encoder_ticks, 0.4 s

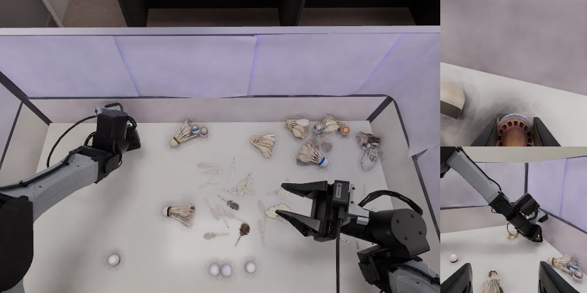R joints 17 82 25 67 -56 8, 277 -138 238, 29 95 10, 96 -29 0, 50. L joints -16 127 81 -1 -17 -24, 542 266 19, 70 11 -71, 23 -97 7, 25. Camera 142 -10 763, 43 -1 -90, -1 -100 0
2244,2982,2331,2812,1416,2144,50,1863,3494,2966,2033,1852,1773,25

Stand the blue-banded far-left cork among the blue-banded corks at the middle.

2300,3018,2376,2749,1471,2107,50,1860,3457,2971,1990,1846,1765,18
